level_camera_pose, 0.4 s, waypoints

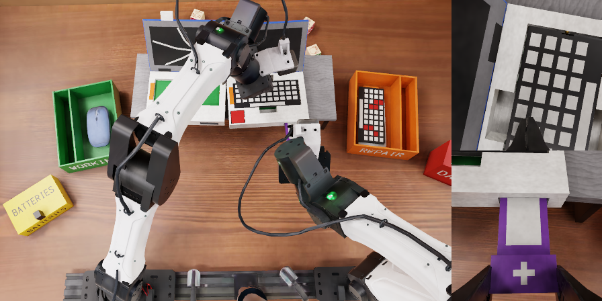R 144 796 261, -1 72 69, 100 -3 4, 44. L 74 772 410, 46 88 12, 23 2 -97, 0. Camera 902, -2 95 31, 100 2 0
R536699315499572569600497504044 L519693352546588512523502403000

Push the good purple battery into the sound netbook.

R535698320498572569600498505000 L518698352543590510524499403000
